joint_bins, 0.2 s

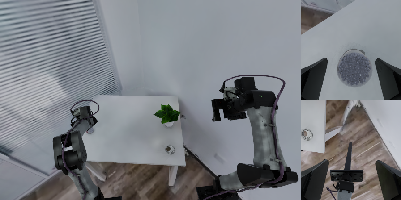R joints -12 84 111 -88 -6 -9, 268 -352 312, 49 1 -87, -2 -100 -2, 87. L joints 12 114 79 -14 -28 -27, 469 473 65, 48 57 -67, 76 -65 -1, 87. Camera -100 33 867, 70 -4 -71, -9 -100 -3

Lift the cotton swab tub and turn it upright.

128 128 128 128 128 128 255 128 128 128 128 128 128 255
